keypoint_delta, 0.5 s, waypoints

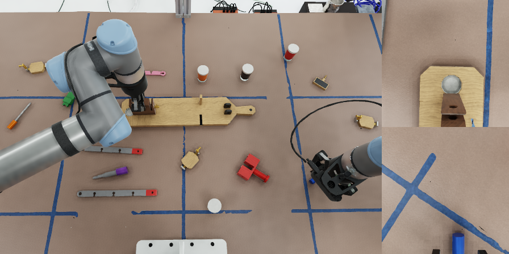R 419 777 126, 0 100 0, -55 0 84, 47. L -149 731 357, 0 100 -1, -4 1 100, 27. Camera 813, 1 94 35, 100 -2 0

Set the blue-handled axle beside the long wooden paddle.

R499524500496500506504500494 L500500500501500473499500527
